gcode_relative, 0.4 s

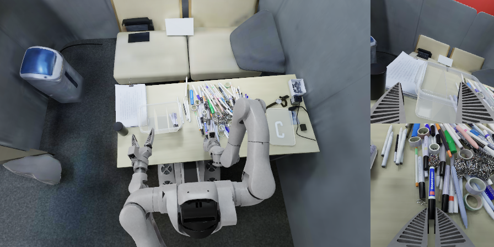R 337 -128 30, 48 2 -88, 6 -100 0, 13. L 354 272 207, 93 3 -37, 15 -94 31, 119. Camera 33 34 1272, 32 -1 -95, -6 -100 -1

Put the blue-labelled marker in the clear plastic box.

T1 G91 G1 X-0.9 Y-0.4 Z57.1 A0.0 B0.0 C0.0 S6.4
T2 G91 G1 X0.0 Y0.0 Z0.0 A0.0 B0.0 C0.0 S119.0
